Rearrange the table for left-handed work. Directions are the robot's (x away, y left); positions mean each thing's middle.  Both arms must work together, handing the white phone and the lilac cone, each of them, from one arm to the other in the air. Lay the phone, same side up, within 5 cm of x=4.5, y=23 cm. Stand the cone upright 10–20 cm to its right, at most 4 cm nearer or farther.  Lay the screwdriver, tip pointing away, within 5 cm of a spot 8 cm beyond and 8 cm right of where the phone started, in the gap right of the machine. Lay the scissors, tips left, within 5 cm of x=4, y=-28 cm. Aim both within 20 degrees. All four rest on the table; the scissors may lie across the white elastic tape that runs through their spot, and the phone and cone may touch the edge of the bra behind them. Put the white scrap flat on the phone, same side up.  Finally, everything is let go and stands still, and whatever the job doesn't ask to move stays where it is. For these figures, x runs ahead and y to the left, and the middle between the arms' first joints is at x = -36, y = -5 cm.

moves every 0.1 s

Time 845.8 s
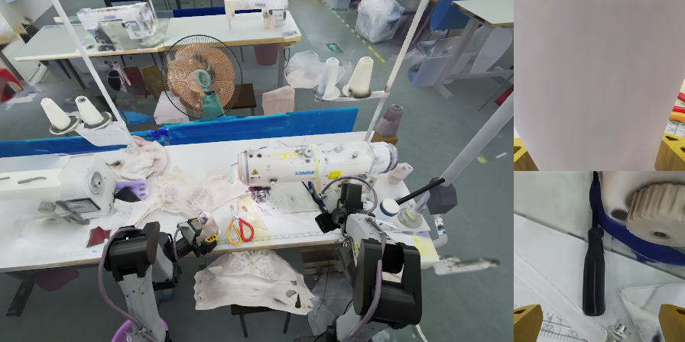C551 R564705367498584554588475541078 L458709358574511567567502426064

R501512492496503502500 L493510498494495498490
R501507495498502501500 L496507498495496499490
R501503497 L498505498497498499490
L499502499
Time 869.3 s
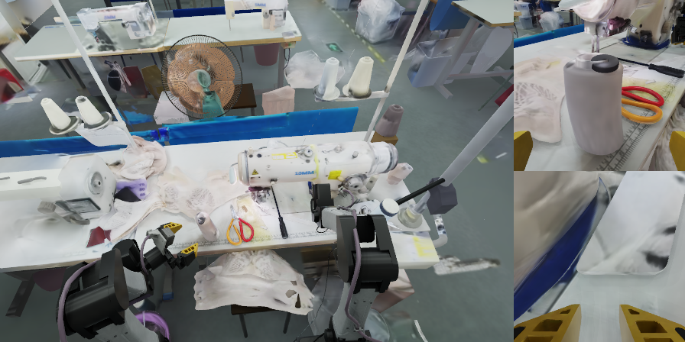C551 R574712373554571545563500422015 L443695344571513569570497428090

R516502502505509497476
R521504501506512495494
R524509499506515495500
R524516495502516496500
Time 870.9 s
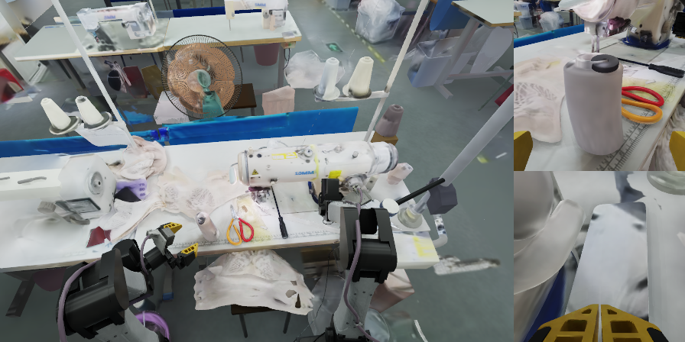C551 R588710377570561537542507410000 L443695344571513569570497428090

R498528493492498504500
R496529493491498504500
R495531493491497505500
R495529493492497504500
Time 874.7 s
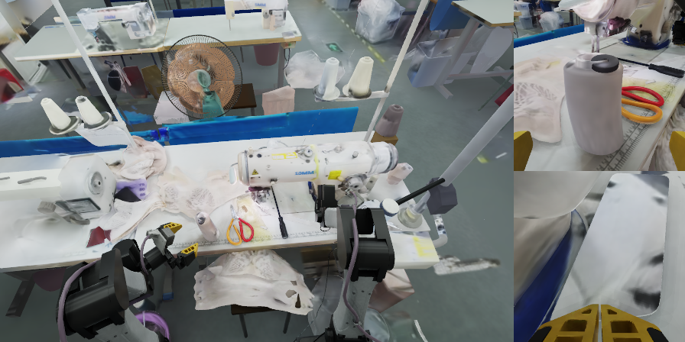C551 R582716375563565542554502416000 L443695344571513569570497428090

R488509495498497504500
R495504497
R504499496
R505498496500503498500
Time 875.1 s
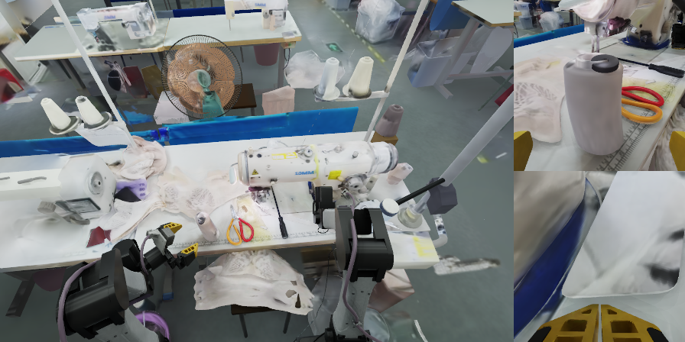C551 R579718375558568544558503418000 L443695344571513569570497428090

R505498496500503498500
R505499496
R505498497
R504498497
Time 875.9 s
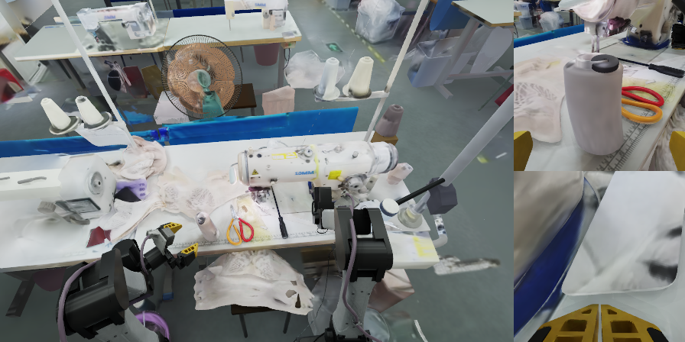C551 R578718375559568544557503418000 L443695344571513569570497428090

R503498499
R503498499
R503498499
R503498499
R503498499
R503498499
R503498499
R503498499
R502498500
R502499499
R498492501501499499500 L493499494
R493485502501497499500 L486497488
R486479498500497499500 L480494483
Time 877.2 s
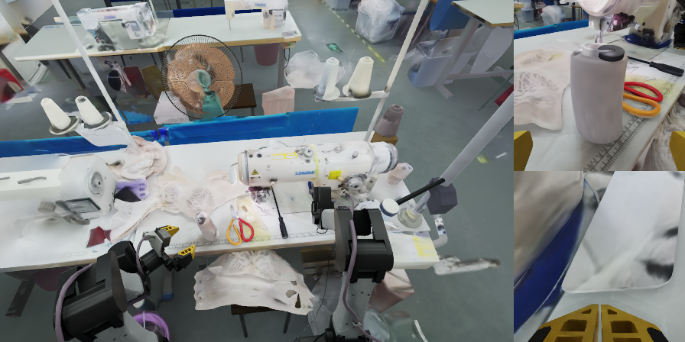C551 R578716374560568542557501418000 L439696342570515570571491431090

R480474496500497499500 L481490482506502502500
R472473500503497502500 L482489483508503504500
R463470508508496504500 L483487485509504505500
R462467510511498506500 L489486492513504507500
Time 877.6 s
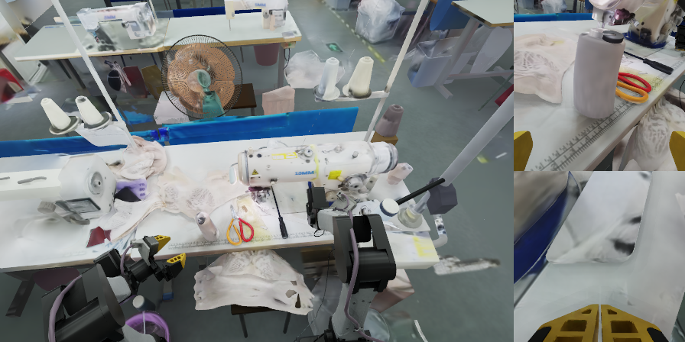C551 R574712366564568536557490419000 L434696335570516570572483432090

R462468510511499506500 L494485500517504510500
R470474514512499507500 L499489501512504507500
R477478521513499508500 L499492501507503504500
R483481523512499508500 L498492502506502503500
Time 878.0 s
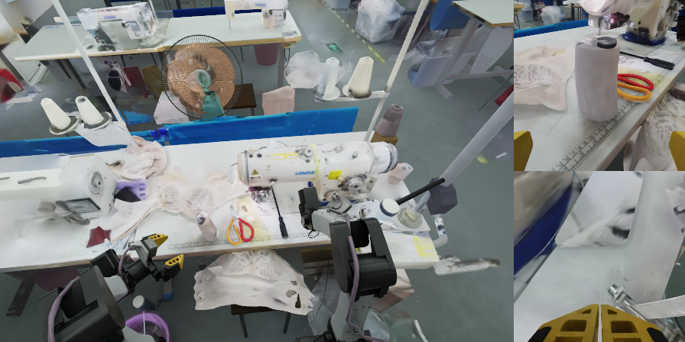C551 R570709364565567536556490418000 L433695335571514569571493429090

R484482522511498507500 L498492502506501503500
R483482523511498507500 L499494501504501501500
R483482523511497507500 L500497500
R485485521510497507500
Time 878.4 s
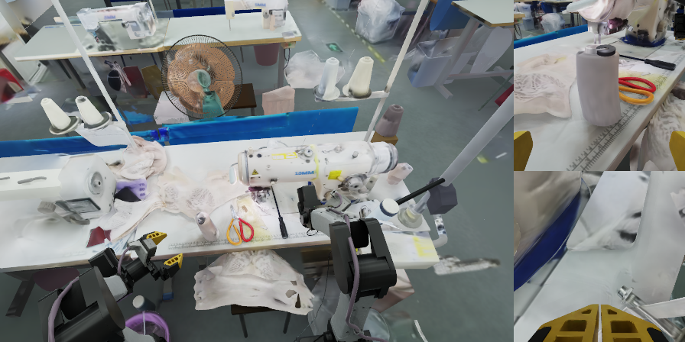C551 R568706367563567540557495418000 L433693335571513569570498428090

R489490515507498506500
R493497508503498504500
R496500503
R498501501
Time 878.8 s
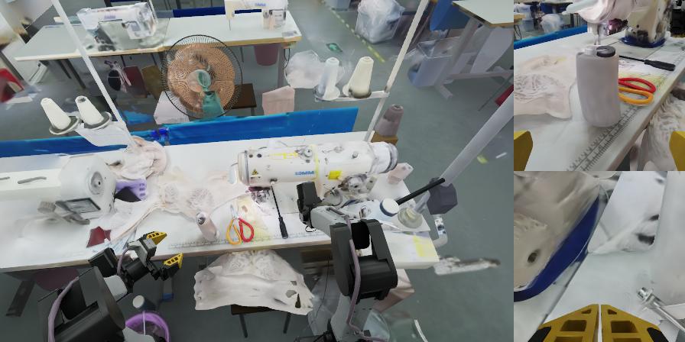C551 R566705369560567543558501418000 L433693335571512569570498428090

hold
hold
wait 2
R484494500498495499540
R468489501496490498540
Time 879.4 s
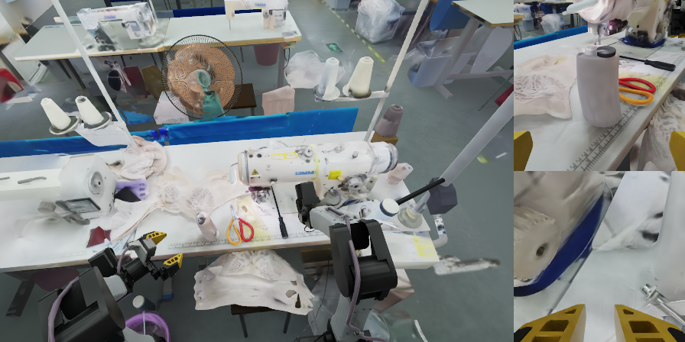C551 R563704369558568545560501420029 L433693335571512569570498428090

R447480500494482498540
R438474500494477498537
R434472497494471498527
R433473494493467497508
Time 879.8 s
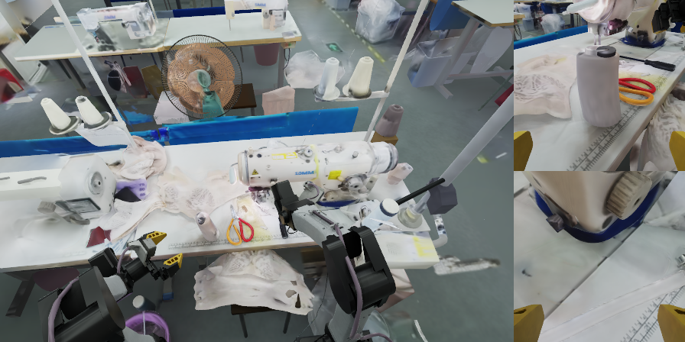C551 R541696369545570555579496439076 L433693335571512569570498428090

R438477490491465496500
R441480489490463496500
R446484488489462496500
R447487488489461495500
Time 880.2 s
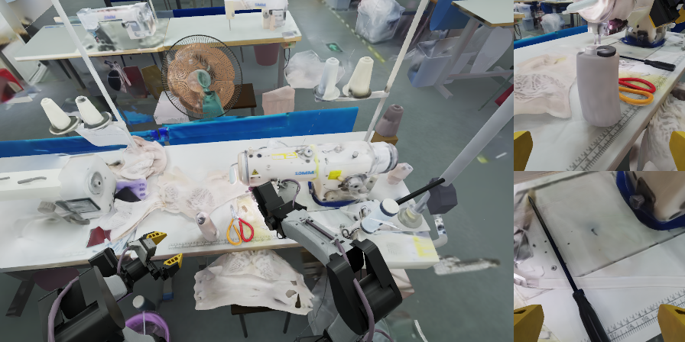C551 R522688365524574563596491473076 L433693335571512569570498428090

R449490488488460494500
R450493489487460494500
R451495489487459494500
R451497490487459494500
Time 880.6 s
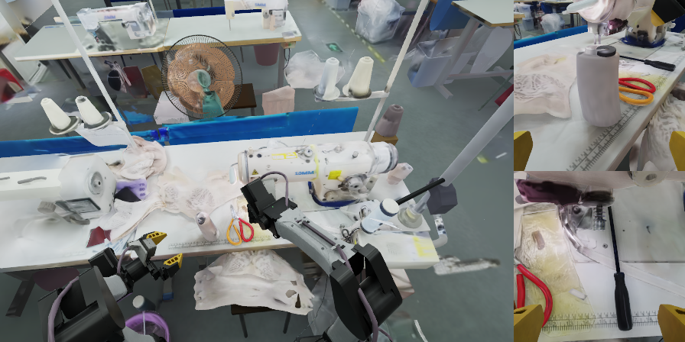C551 R507683362503580560598486513076 L433693335571512569570498428090

R451503490487458493500
R451509491486458492500
R452515490485458491500
R451515490485458492500
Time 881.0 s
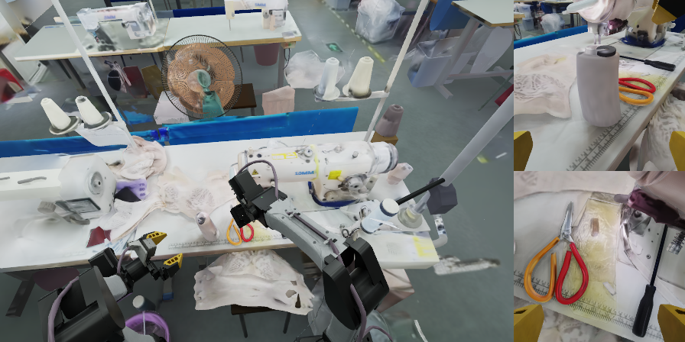C551 R492681359486587548584484552076 L433693335571512569570498428090

R451514491486458493500
R450514491486458494500
R450515491487457494500
R450516491487457494500
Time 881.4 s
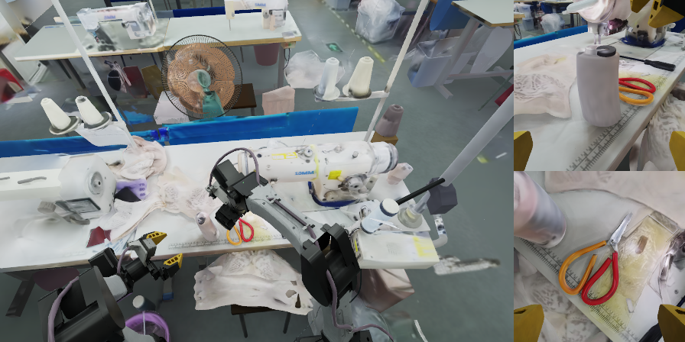C551 R478681358478593529556488582076 L433693335571512569570498428090

R451516491487457494500
R451516492487458495500
R465516494491470498500
R479517497494481500500
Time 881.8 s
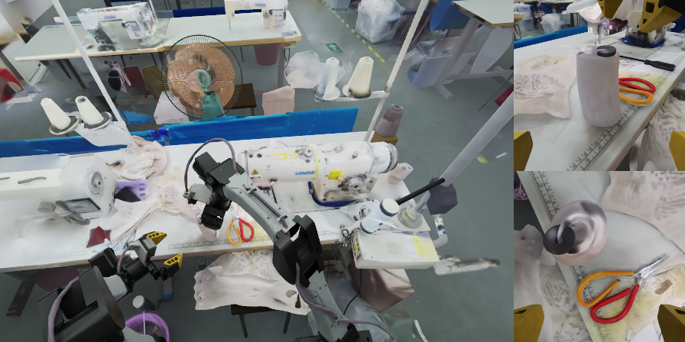C551 R465681356475596512523494597076 L433693335571512569570498428090

R493515496495490500500
R497514497496494500500
R498517497495497499500
R499517497495498498500
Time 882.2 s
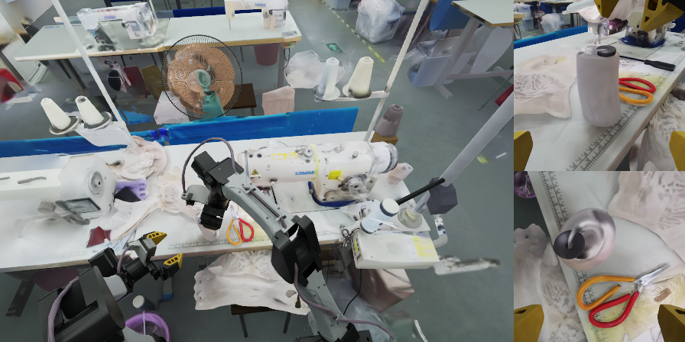C551 R464681356473596510518495598076 L433693335571512569570498428090

R500517498495499498500
R500513499496499498500
R501506499
hold
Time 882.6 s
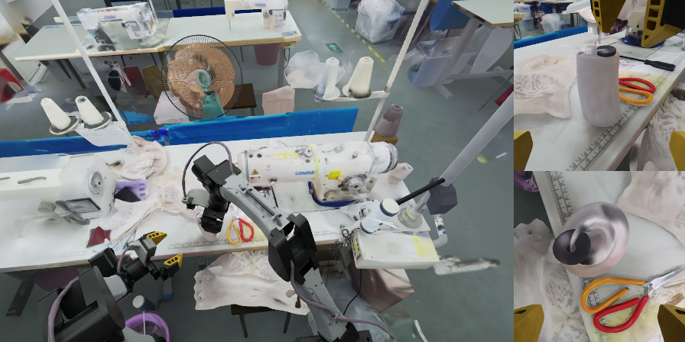C551 R464686355475597505516499599076 L433693335571512569570498428090

R500497501
R500497501
R500497501
R500498501
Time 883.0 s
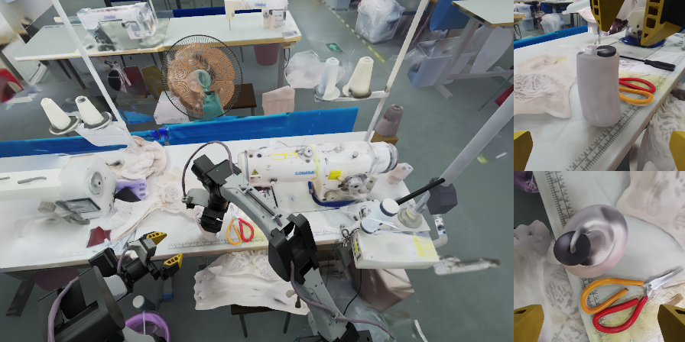C551 R464685355475597506516498599076 L433693335571512569570498428090

hold
hold
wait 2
R492507500
R483514500501501500500
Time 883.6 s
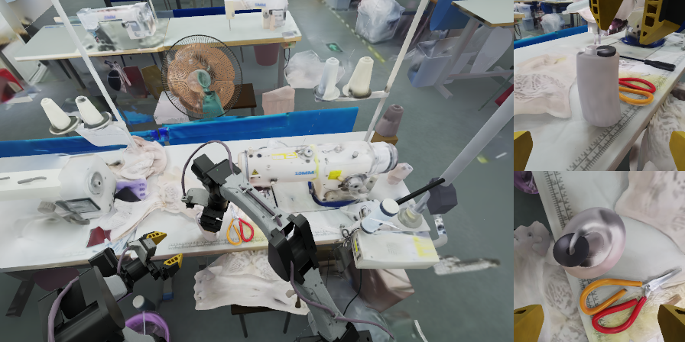C551 R463685356474596506516498599076 L433693335571512569570498428090

R478520501
R475523500
R479520502
R483517504
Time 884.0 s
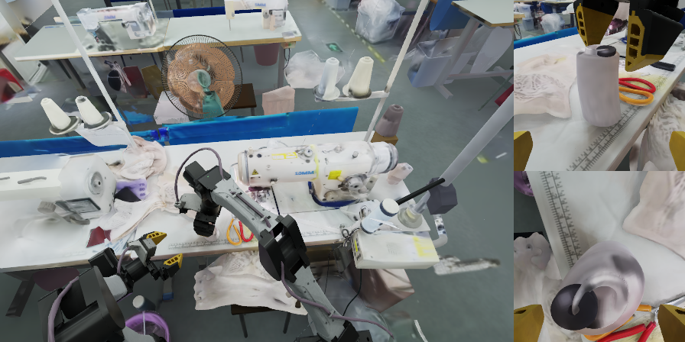C551 R456692355475597505515499599076 L433693335571512569570498428090

R487513505502502500500
R488511504502502500500
R492507503
R494505502
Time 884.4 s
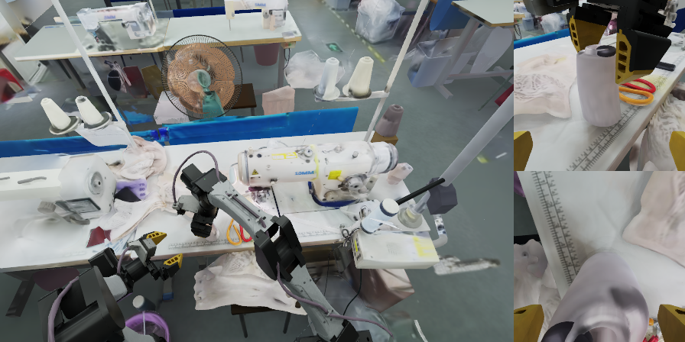C551 R454695356475597505515499599076 L433693335571512569570498428090

R496502502
R496502502
R496502502
R497502502
R498502501
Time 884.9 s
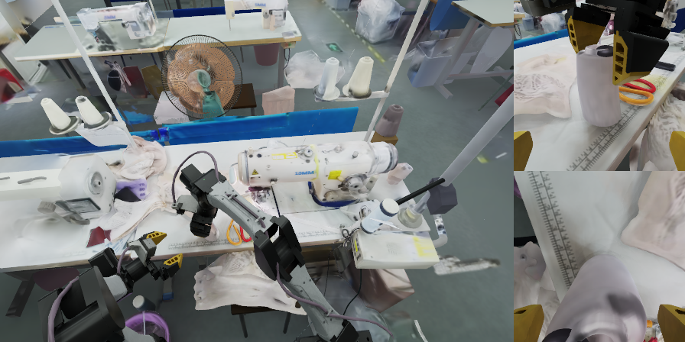C551 R453695357475597506516498599076 L433693335571512569570498428090

R498502500
R499501500
hold
hold
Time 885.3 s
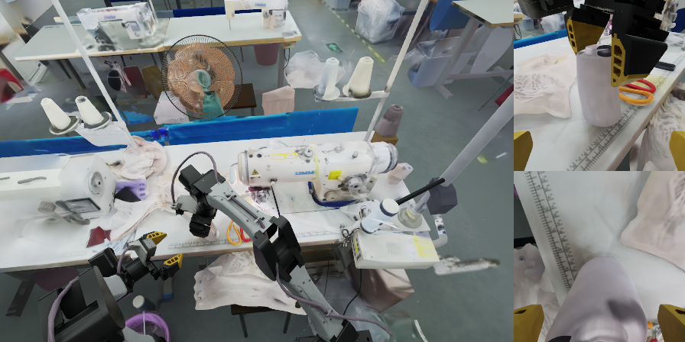C551 R453696357475597507517497599076 L433693335571512569570498428090

hold
hold
hold
R500499500500500500460
R500500500500500500460
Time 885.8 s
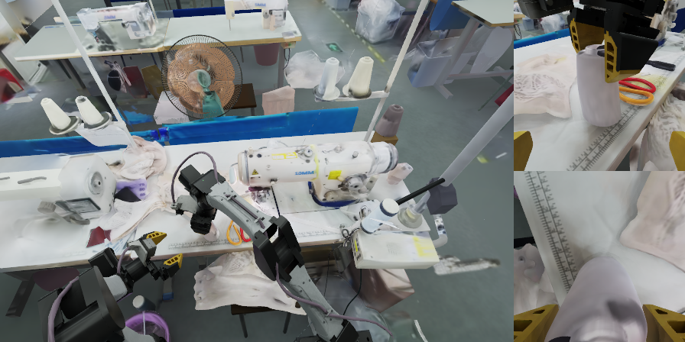C551 R453696357475597507517497599053 L433693335571512569570498428090

R500500500500500500481
R501500500500500500486
R502495500500500500486
R504489500500500500486
R511483501
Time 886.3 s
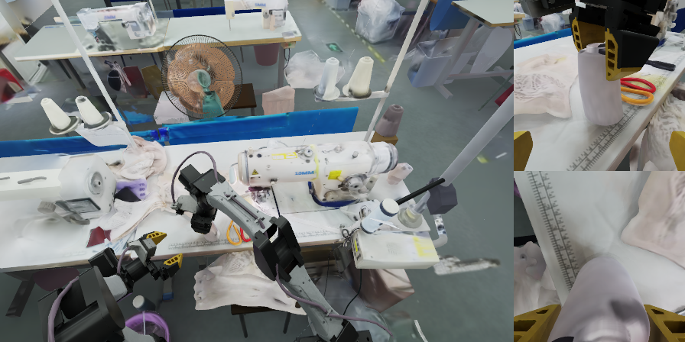C551 R453695356476597507517498599051 L433693335571512569570498428090

R517479503
R522476502
R528471501
R524469502
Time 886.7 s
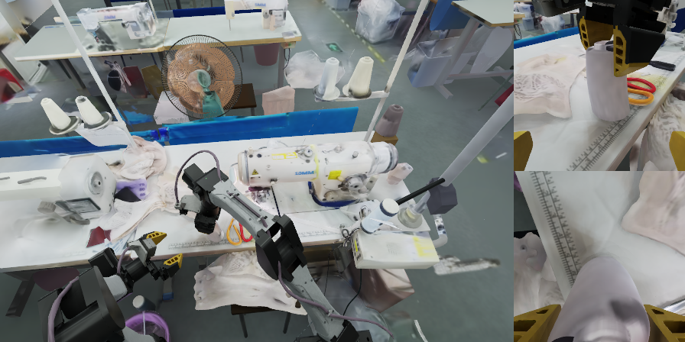C551 R457694356478597505518499598051 L433693335571512569570498428090

R516470501503500503490
R509476499502499503490
R507480497
R507481498
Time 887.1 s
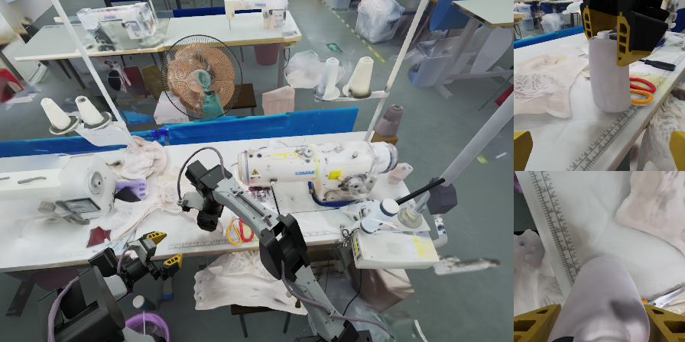C551 R459692357477597506518498598051 L433693335571512569570498428090

R507481498
R506482499
R504486500
R502494500
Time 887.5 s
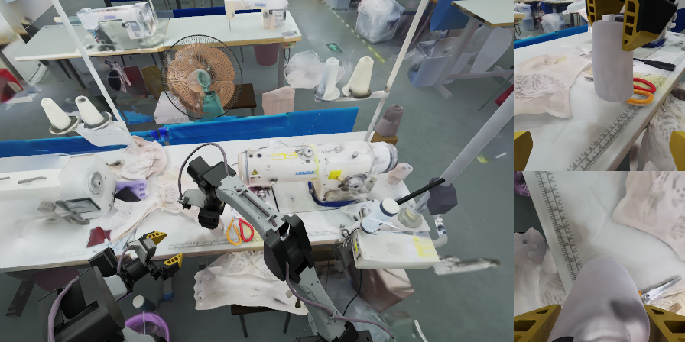C551 R460687357475596508517496598051 L433693335571512569570498428090

hold
R500504498
R500504499
R500503500
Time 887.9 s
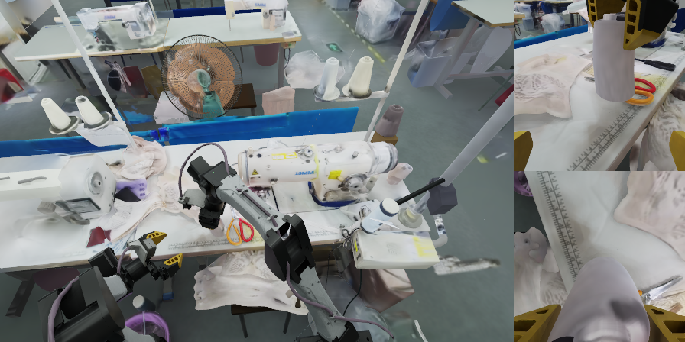C551 R460687356475596507517497599051 L433693335571512569570498428090

hold
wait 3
R520493503501509499490 L521503505499510502500
R541486505501517499490 L542507511499520505500
R561473509503526499490 L559508516503529509500
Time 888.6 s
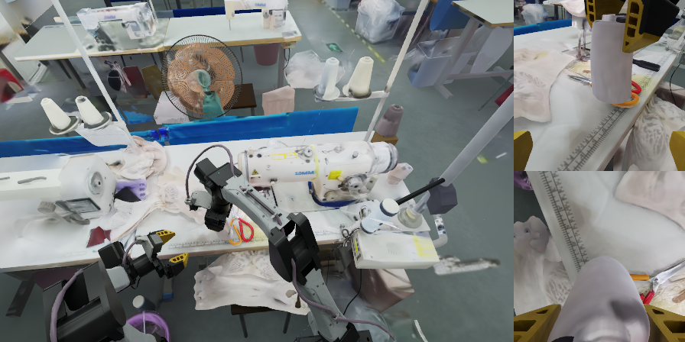C551 R468688355478597506524500597051 L441695337580515558560489421090

R571460515507531500490 L564508518508533511500
R574457516508534499490 L566508518511534508500
R575463514508534498490 L567508518514534504500
R575470513506535497490 L561507515514530499500
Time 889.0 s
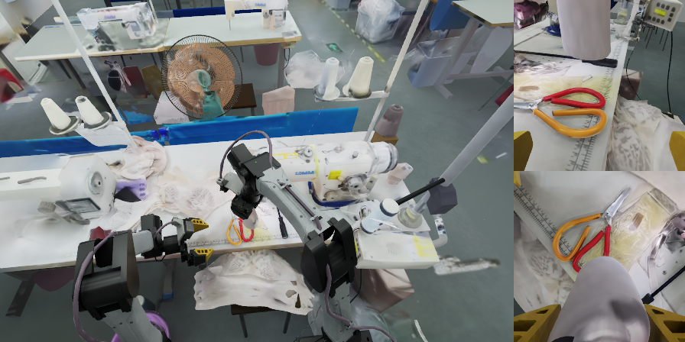C551 R493675359482596519555494583051 L463698343595519524526490404090

R577473511505535497490 L555505513514527495500
R577473512505535497490 L534500508513517494500
R578473512505535496490 L518496506517509495500
R578473512505535496490 L507493502513503496500
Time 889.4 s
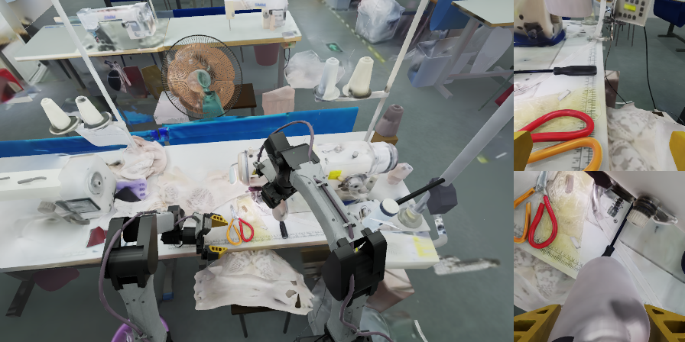C551 R518666362492596526580491559051 L473701346598516507507496400090

R578474513506535496490 L504492501507501496500
R578471516508536497490 L503494500504501496500
R579468517509536497490 L503494499502500496500
R580469517509537497490 L502496500502500497500
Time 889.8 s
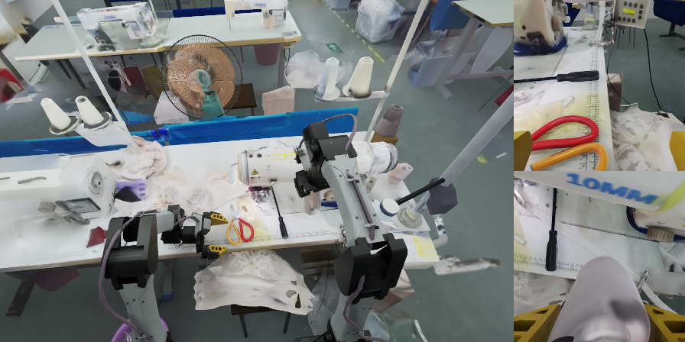C551 R544660366504596528596488525051 L473699346599514507507501400090

R580472517509537497490 L502498499
R577483518507538497490 L502499497
R575495519505538497490 L501500497
R566506518503535498490 L501501497
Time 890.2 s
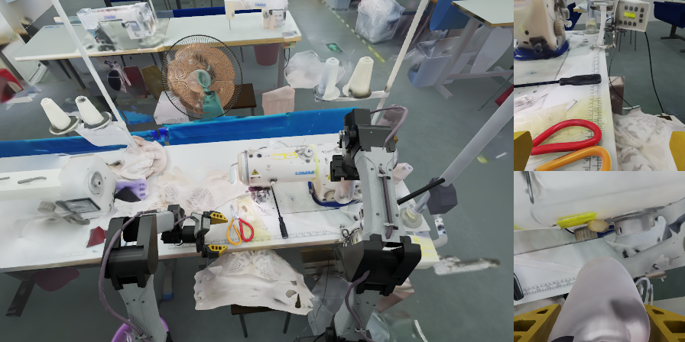C551 R569653370517593532598487486051 L474699346599512507507502400090

R559509515503533498490 L501501497
R550512512503530499490 L501501498
R546515511503528500490 L501501498
R544522510504528501490 L501501498
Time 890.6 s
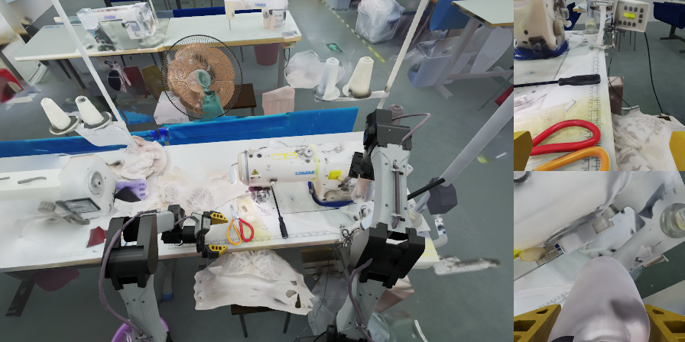C551 R584657372523593528590490458051 L474699346599512507507501400090

R543528511504529501490 L500501498
R540539506503530503490
R539551504500531505490
R537554504500529506490
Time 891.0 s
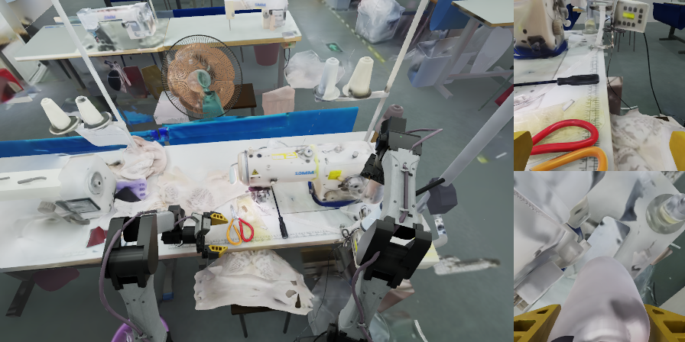C551 R596666374527593526575496434051 L474699346599512507507500400090

R535552505501527505490
R533548508503525504490
R532547510504524504490
R533543512505521502490
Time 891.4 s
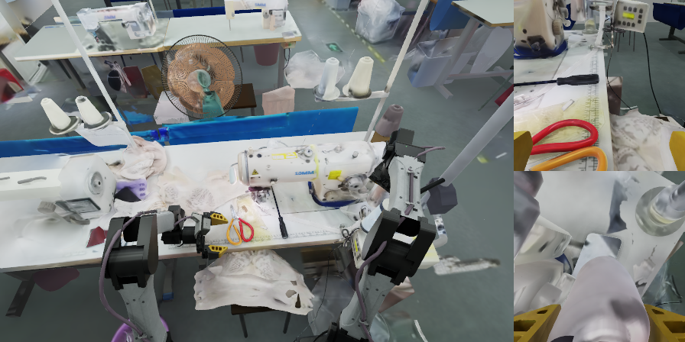C551 R607678377529592525558504418051 L474699346599512507507500400090

R533540512505518501490
R532532511504514499490
R530527510503511498490
R527522509502509497490
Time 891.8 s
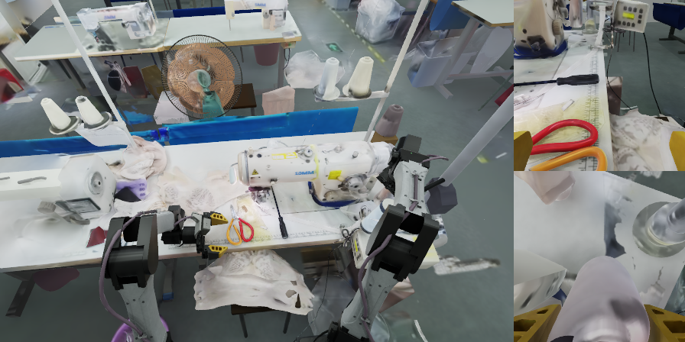C551 R616684381533590528547510413051 L474699346599512507507500400090

R526519509501508497490
R524516509500509498490
R524510511501509498490
R523505511501509498490
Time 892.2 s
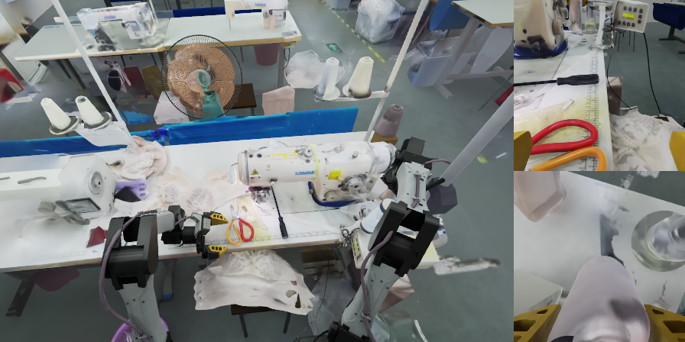C551 R621689383533590527542511410051 L474699346599512507507500400090

R521503509501508498490
R517504507500507498490
R512506505500506498490
R509506504499504497490
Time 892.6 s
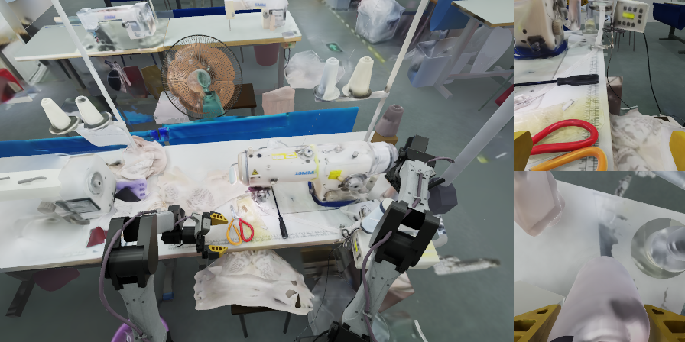C551 R624688384534590527539512409051 L474699346599512507507500400090

R509505504499504497490
R509505503499504497490
R509505503499504497490
R506505502499503498490
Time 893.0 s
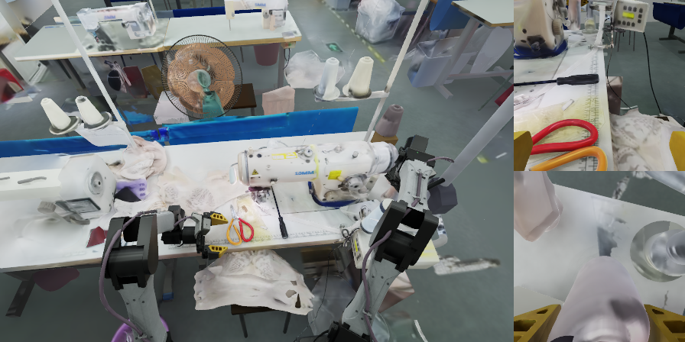C551 R625689384535590525537511408051 L474699346599513507507500400090

R504503501
R502500501
R501498501
R501498502
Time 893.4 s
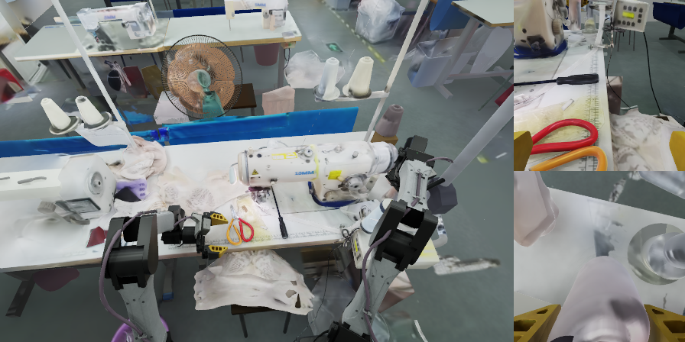C551 R626690385537590524536510407051 L474699346599513507507500400090

hold
hold
R499502500
R499502499
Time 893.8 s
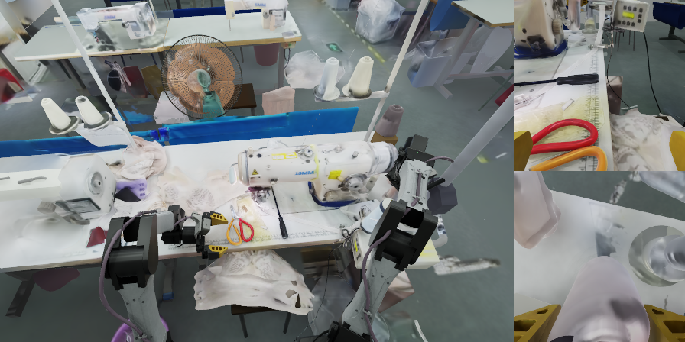C551 R627689385537590525536511407051 L474699346599513507507500400090

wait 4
R499505500
R500508500499500500490
R500511499
R500515498497500501490
R499517497496501501490
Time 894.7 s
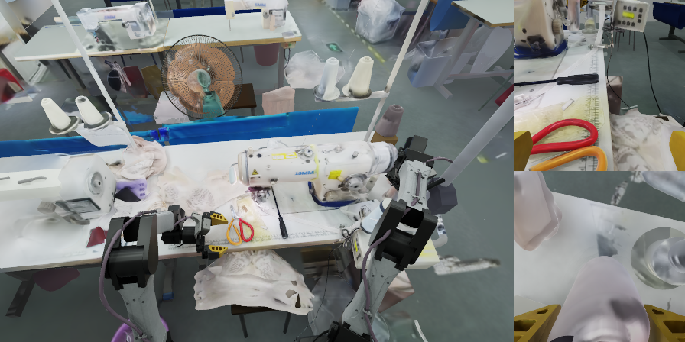C551 R627691386537589525536511407051 L474699346599513507507500400090

R500517497496501501490
R500513497496501501490
R500509497
R496506496497500501490
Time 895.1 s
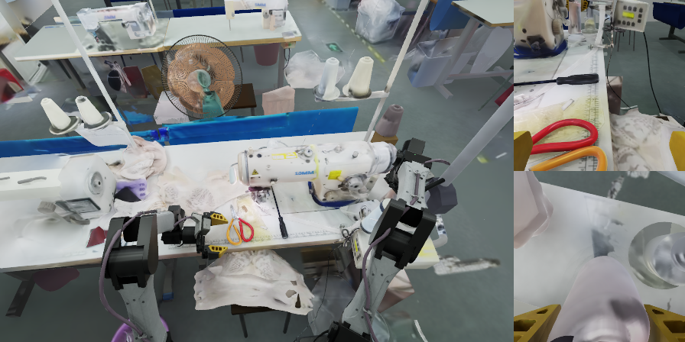C551 R627694385536591522536509407051 L474699346599513507507500400090

R493502495497500502490
R489502493496499503490
R486501494496499503490
R485500494497499503490
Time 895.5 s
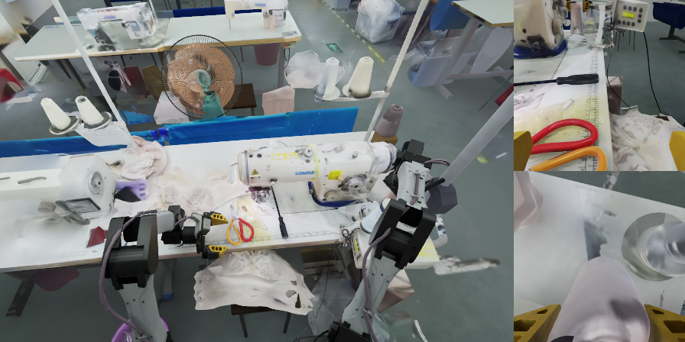C551 R625695383534592518535506407051 L474699346599513507507500400090

R483499495497499504490
R480498496498501504490
R478497496498502504490
R475498495499503504490
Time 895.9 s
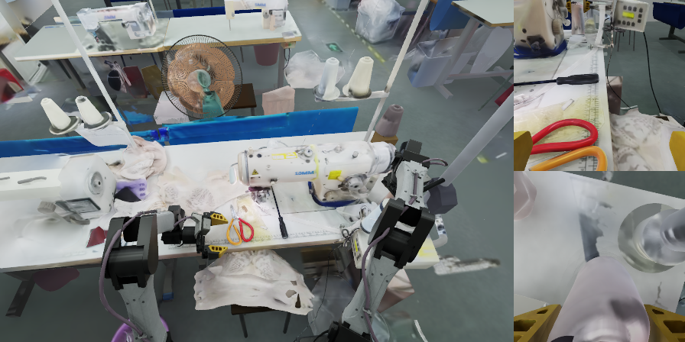C551 R623696382534593516533504406051 L474699346599513507507500400090

R474498495500504505490
R473498494500506506490
R473498494500507506490
R473498494501507506490
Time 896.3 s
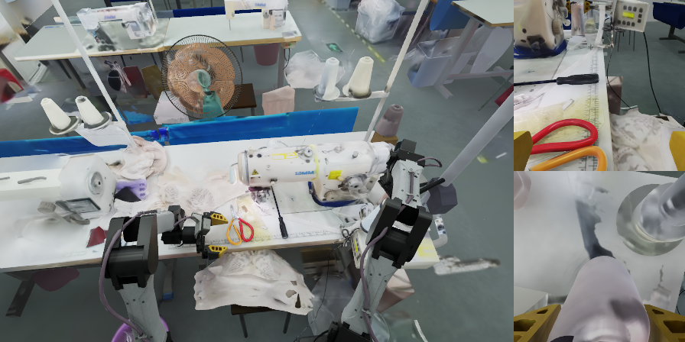C551 R620696381533594514527505404051 L474699346599513507507500400090

R473498494501507506490
R477498494501505506490
R481498496501502505490
R484498496500501504490
